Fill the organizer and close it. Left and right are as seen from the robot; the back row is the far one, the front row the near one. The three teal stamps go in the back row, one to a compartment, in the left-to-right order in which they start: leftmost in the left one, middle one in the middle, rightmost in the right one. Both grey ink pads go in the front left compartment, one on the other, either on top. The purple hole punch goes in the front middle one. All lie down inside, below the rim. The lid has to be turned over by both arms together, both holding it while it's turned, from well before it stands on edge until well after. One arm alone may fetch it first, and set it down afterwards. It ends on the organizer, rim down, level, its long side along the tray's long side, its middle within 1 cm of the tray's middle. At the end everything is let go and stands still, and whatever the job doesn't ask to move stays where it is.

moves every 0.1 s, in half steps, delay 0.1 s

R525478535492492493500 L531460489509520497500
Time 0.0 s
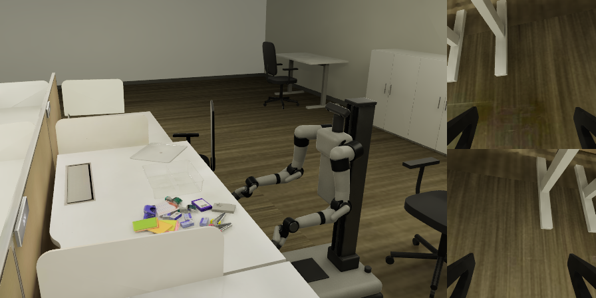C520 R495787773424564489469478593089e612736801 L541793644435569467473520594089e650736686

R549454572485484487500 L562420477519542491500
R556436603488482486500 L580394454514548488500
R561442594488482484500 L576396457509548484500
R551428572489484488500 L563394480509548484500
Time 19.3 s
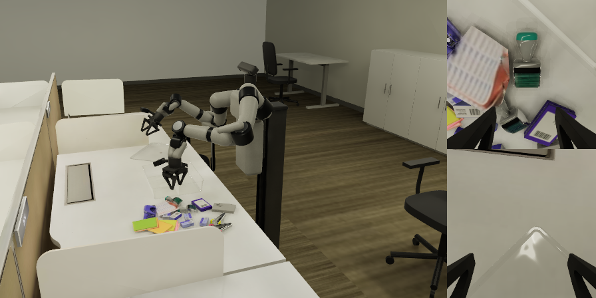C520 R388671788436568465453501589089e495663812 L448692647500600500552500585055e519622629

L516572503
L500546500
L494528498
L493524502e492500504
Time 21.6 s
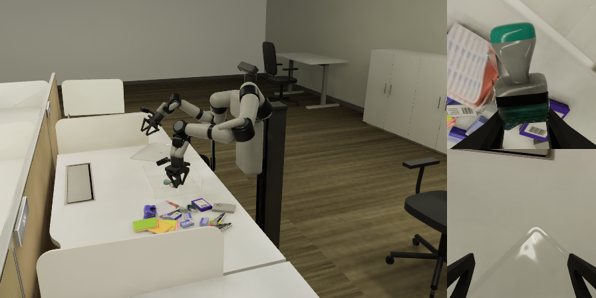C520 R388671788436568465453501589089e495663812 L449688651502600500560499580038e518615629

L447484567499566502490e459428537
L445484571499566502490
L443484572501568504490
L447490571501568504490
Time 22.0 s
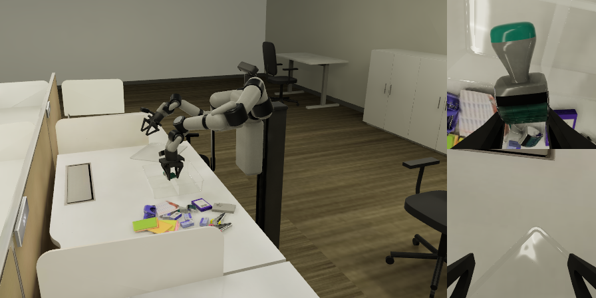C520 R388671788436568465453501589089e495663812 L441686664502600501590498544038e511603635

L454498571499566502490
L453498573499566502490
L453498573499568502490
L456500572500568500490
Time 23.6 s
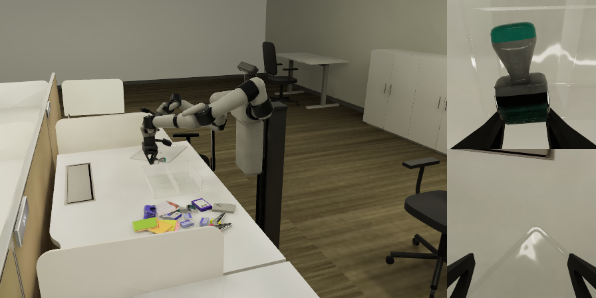C520 R388671788436568465454501589089e495663812 L408688715500600499532499405037e480613673

hold
hold
hold
hold
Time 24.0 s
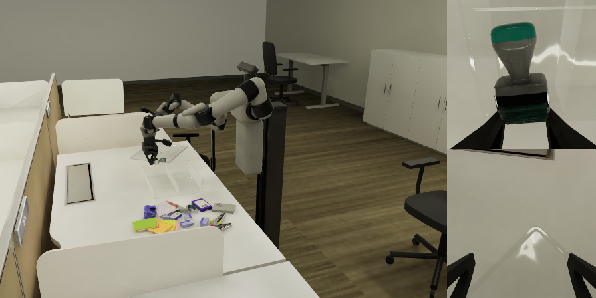C520 R388671788436568465454501589089e495663812 L408688715500600499533499406037e479614673

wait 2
L500528500502510501490
L503556499502520501490
L506580500501514496490
L507578511503504497490
L505558516
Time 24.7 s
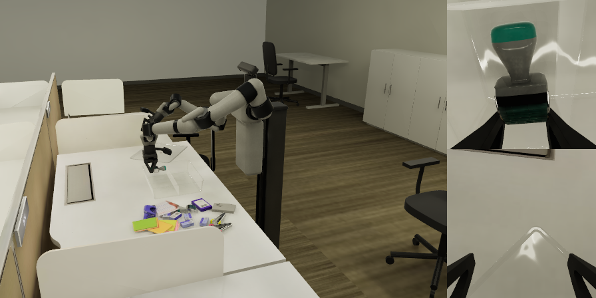C520 R388671788436568465454501589089e495663812 L408700712500600498526498404037e478619677

L505542512
L502524507
L501512509
L501502509500504500514
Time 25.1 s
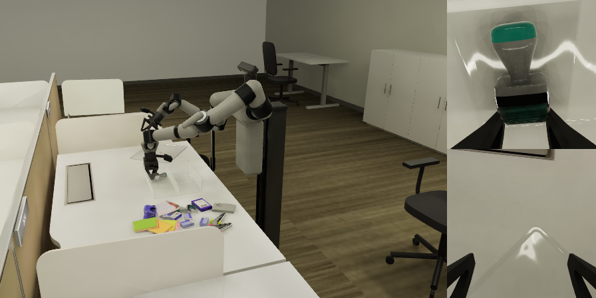C520 R388671788436568465454501589089e495663812 L409708713500600499526499404037e478623680

L502500507500502500511
L501498504500502500510
hold
hold
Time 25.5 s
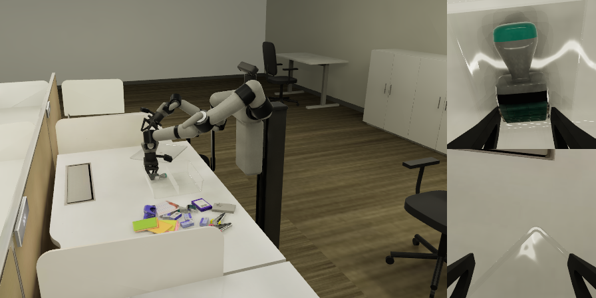C520 R388671788436568465454501589089e495663812 L409709714500600499526499403046e478623681

hold
hold
hold
hold
hold
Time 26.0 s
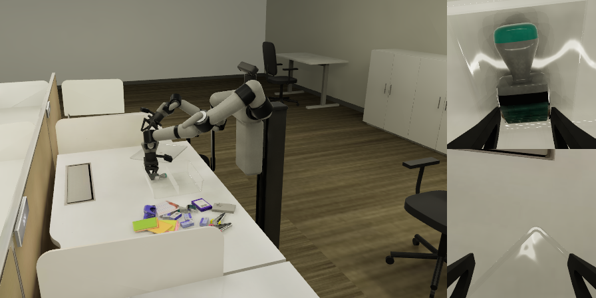C520 R388671788436568465454501589089e495663812 L409709714500600499525499403046e478623681

hold
L500446500
L500394500
L493366475497494503509
L496370453494486504509
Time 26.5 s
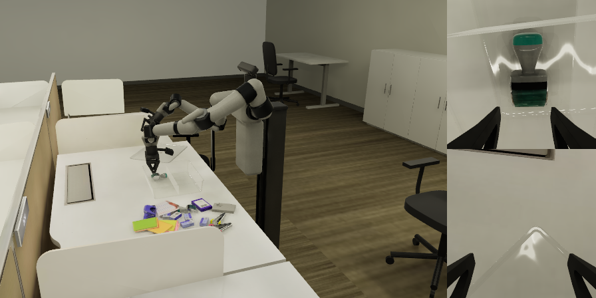C520 R388671788436568465454501589089e495663812 L410697717502600502524501403048e479618676

L518432405491472501506
L533478374491460501500
L542504352493454502500
L541502354493454502500
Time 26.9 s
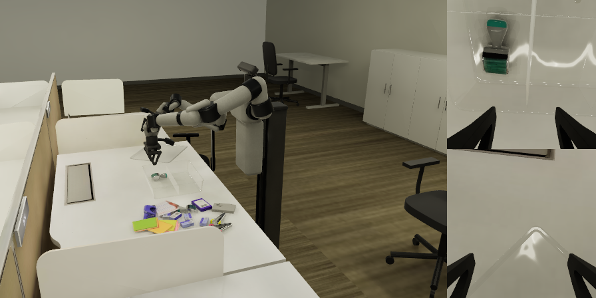C520 R388671788436568465454501589089e495663812 L415685701500600499542499409055e486607660

L540494364495456503500
L540494370495456503500
L544498371495456503500
L543498367495454503500e570482445
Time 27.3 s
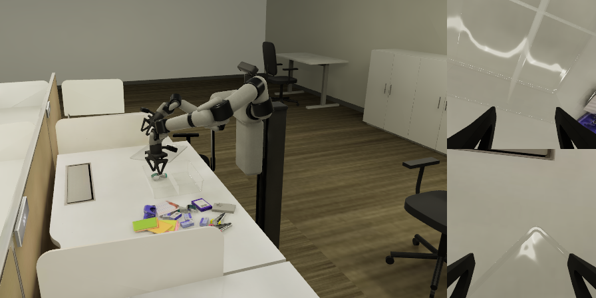C520 R388671788436568465454501589089e495663812 L423686675500600496567497426055e499601645

L545498367495454503500e569486451
L546502372496454501500
L549504375496456501500
L551506376496456501500
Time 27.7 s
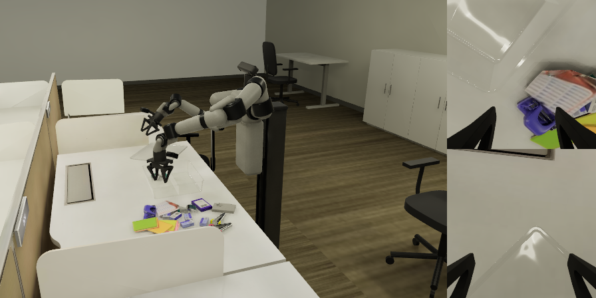C520 R388671788436568465454501589089e495663812 L431685650499600492587497450055e512598636

L549504375496456501500
L548504373497454501500
L550506371497454501500
L552506372496454501500
